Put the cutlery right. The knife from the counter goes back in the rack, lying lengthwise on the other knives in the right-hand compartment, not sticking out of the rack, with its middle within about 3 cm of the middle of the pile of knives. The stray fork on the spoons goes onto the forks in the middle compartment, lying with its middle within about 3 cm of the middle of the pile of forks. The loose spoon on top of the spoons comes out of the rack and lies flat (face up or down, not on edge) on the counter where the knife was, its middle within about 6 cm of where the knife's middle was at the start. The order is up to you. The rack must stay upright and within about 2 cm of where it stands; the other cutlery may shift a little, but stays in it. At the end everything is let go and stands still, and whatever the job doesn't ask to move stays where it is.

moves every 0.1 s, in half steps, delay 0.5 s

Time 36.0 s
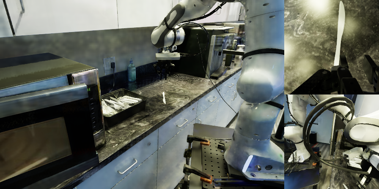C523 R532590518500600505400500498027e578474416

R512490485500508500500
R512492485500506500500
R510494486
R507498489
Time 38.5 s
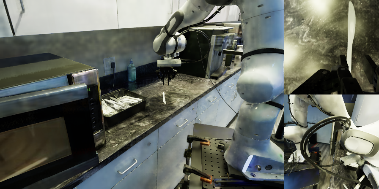C523 R536601518502600505400502506027e575476420

R487544520497496507500
R487536517497496507500
R486530516497496507500
R487524513497496507500
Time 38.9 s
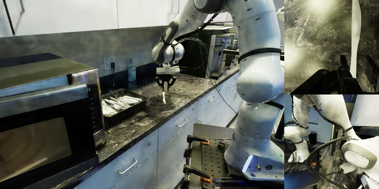C523 R536613521503600505400503507027e571482426

R489524512497496507500
R488524510497496507500
R488524510497496507500
R489522512497496507500
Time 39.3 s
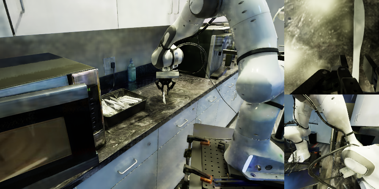C523 R536619522503600504400503508027e569485429

R489520512497496507500
R489520512499496506500
R488518510499496506500
R489518509497496507500
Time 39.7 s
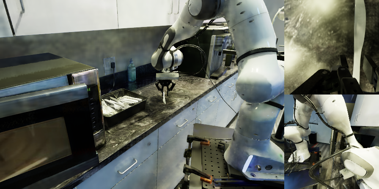C523 R536621523503600504400503508027e568487430

R489516509497496507500
R489512509497496507500
R488510510497496507500
R488510510497496507500
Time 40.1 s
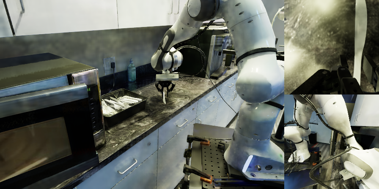C523 R536623523503600504400503507027e567487431

R489510509497496507500
R494510509499498506500
R497508507
R498504504
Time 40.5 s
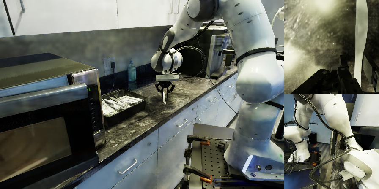C523 R536624523503600504400503507027e567488432

hold
hold
hold
hold
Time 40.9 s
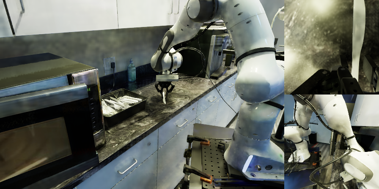C523 R535625524501600503400501506027e567489433

hold
hold
R501498497500500500473
R501498497500500500473
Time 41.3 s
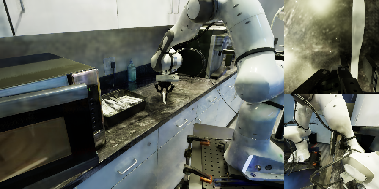C523 R535625524500600503400500506027e568489433

R501500497500500500476
R502500496500500500485
R502500496500500500486
R502500496500500500486
R502500496500500500486
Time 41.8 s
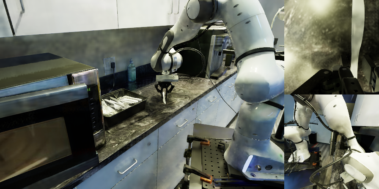C523 R534625524500600503400500506019e568489433

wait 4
R500478496500498500490
R497456495500496500490
R493436493500494500490
R492418491499492498490
R496430486498494497490
R503450486498496497490
R509472487497496495490
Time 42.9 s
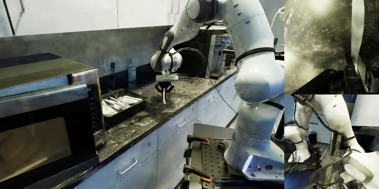C523 R534625525500600504400500506013e568489433

R514486489497498495490
R514490491497498495490
R512488493498498494490
R508486495
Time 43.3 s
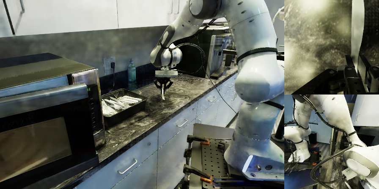C523 R532617525498600505400498504013e569486431

R505488497
R501492497
R501496497
hold
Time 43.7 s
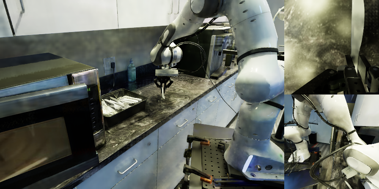C523 R532616524498600504400498503013e570485429

hold
hold
hold
hold
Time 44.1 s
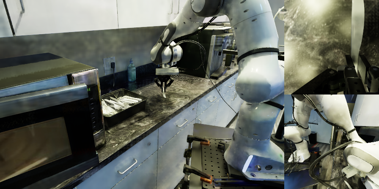C523 R533614524500600504400500501013e570484429

hold
hold
hold
hold
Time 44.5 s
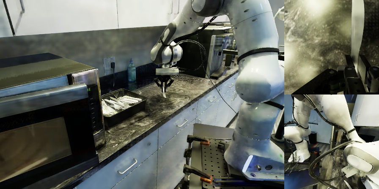C523 R533614523500600504400500502013e570484428

R481476493500488500490
R463450486503474501490
R437430471503460501490
R421418458502450503490
R414432450502446503490
R416450449504446502490
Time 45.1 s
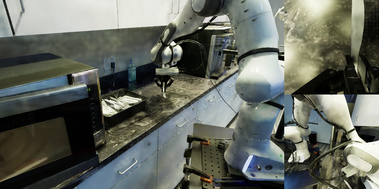C523 R533614523501600504400500502013e570484428

R440474457502456503490
R441486459502458503490
R438492461505456504490
R443492470505460504490
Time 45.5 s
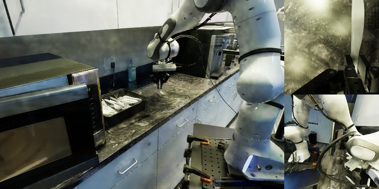C523 R524605520500600506401501486013e570481424

R434492466508458505490
R425490464508456505490
R436492470508460505490
R431494466505464504490
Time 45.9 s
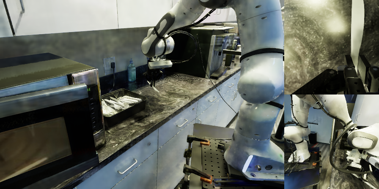C523 R513600514497600508406500465013e570478420

R426496466503468505490
R431496470502472503490
R422498471502474503490
R415498473502474503490
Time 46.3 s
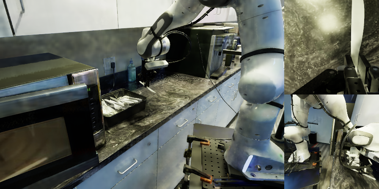C523 R503599508495599510414501449013e569478418

R418502479502476503490
R414514481506476506490
R417524484507478507490
R434526497507482507490
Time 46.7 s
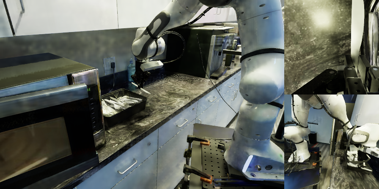C523 R493598501493599510422500438013e567478417

R451542505497486499490
R465550515490490492490
R471554521488492489490
R473548522480494480490
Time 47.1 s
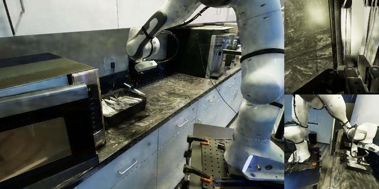C523 R483597495490599511428501431013e565478415

R472540520471494473490
R471534521477494479490
R466532524485494488490
R470536519491494496490
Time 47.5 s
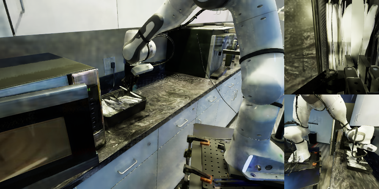C523 R478601493491599510430501428013e562481416

R474534514493494500490
R479532511494494502490
R480526510495494503490
R479522508497494502490
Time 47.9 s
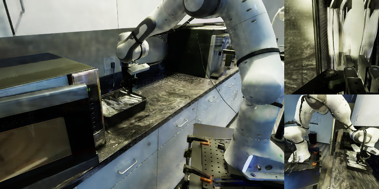C523 R478605493503600500430502428013e557487421

R479520508497494502490
R479518511498494504490
R480516510498494504514
R480514510498494504508
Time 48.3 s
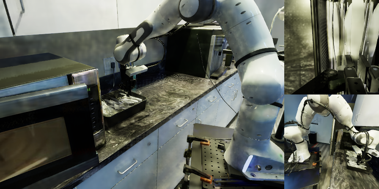C523 R477609494505600498430502428013e554490423

R480514510498494504508
R480514510498494504500
R480514510498494504500
R481514507498494504500
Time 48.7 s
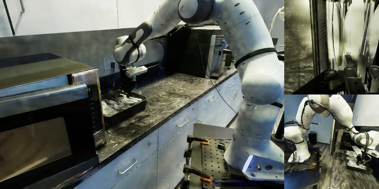C523 R477610494506600498431502428013e553491424

R484510505498496504500
R489506505
R495500503
hold
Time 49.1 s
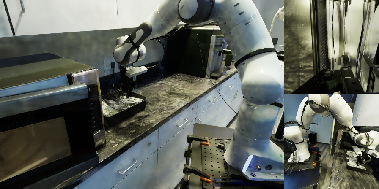C523 R477611495506600498431502428021e553492424

R501496497
R500496496
R501498494
R502498496
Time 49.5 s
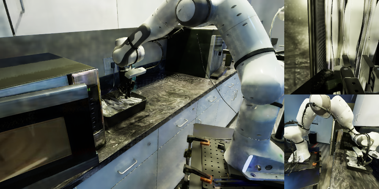C523 R475612496505600497433501426021e552494425

R503498498
R503498498
R503498498
R503498498
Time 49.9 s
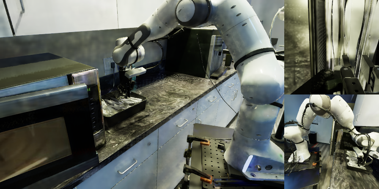C523 R474612496504600497433500426021e552494426

R503498498
R503498498
R503498498
R503498498
R503498498
R506482494506500510500
R505466490515500519500
R509442477517500527500
R513424464518500529500
R498432440507498522500
R482448419496498512500
R477468427490498504500
R463486431492498503500
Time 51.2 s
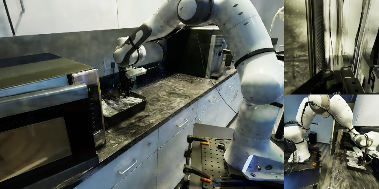C523 R472610497498600501432499426021e554491424

R456498431491500501500
R450502425489500502500
R444500422489502502500
R441500421489504502500
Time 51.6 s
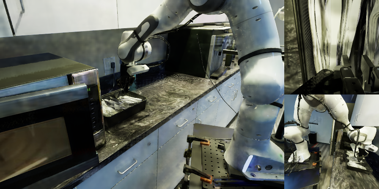C523 R470601490486599505433495426021e560483418

R440500424489504502500
R439498425489504502500
R441500433489504502500
R445500443491504501500
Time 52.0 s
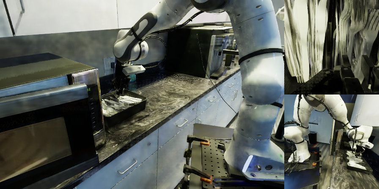C523 R463600480484599502435490425021e559482415

R450500454492504503500
R461502472496504500500
R464504480496504500500
R466506484496506500500
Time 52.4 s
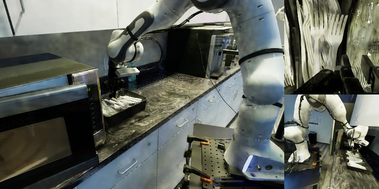C523 R455599468481598497435485425021e558482413

R463506483496506500500
R463506483496504500500
R464508485496504500500
R465508486496504500500
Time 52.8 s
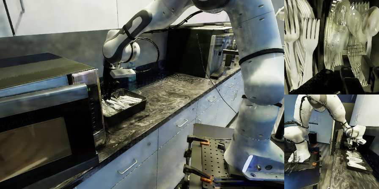C523 R450598460479598495436483425021e557482412

R466510488496504500500
R465510489496504500500
R469510491497504499500
R472510497
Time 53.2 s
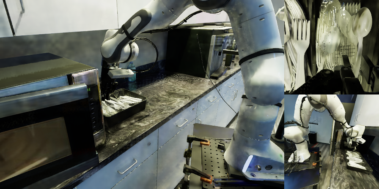C523 R448598457479598494436481426021e556482411

R474510500
R478510502
R479510504
R479510504
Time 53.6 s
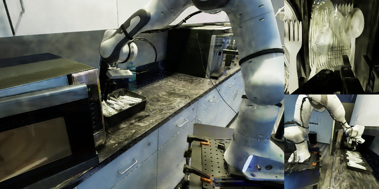C523 R446598455478597493436480426021e556482411

R481508503
R488508503
R494504502
hold
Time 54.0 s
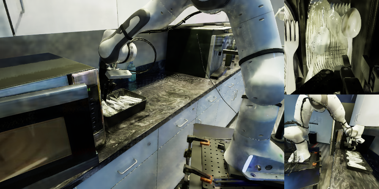C523 R446598454478597493436480426021e555482411

R506496501
R507496500
R507496500
R507498500
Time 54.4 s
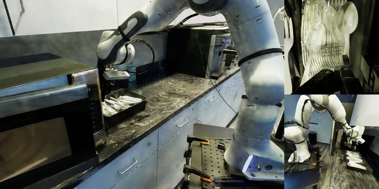C523 R443599455477597492435479427021e553484412

R507498500
R507498500
R507496500
R506498498
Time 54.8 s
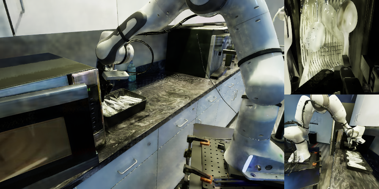C523 R442599455478597492434479427021e553485412

R506514498
R506528498
R506538498
R503536501
R498536504
R494534506
R493530504
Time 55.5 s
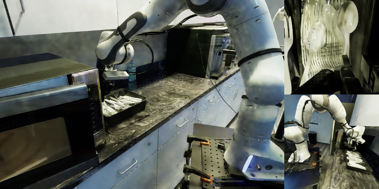C523 R443599455479597492435480427021e553485412

R493528504
R493528504
R493526504
R493526504
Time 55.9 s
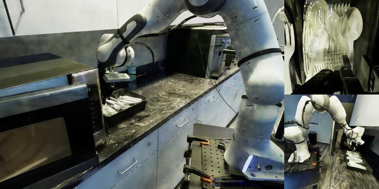C523 R444603454480598491434480427021e552485412

R492524505
R492524505
R492522505
R493522504
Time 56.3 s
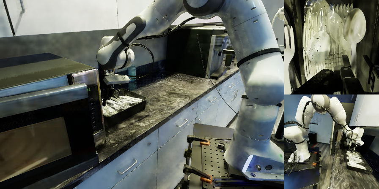C523 R444605454480598491434480428021e551486413

R493518504
R493516504
R493514504
R493512504
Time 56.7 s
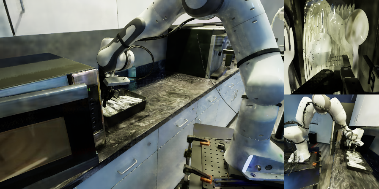C523 R444607454480598491434480428021e551487413

R495512503
R496508500
R497504499
hold
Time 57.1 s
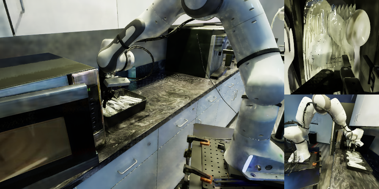C523 R444608454480598491434480428021e550487414

hold
hold
hold
R500498500497500499478
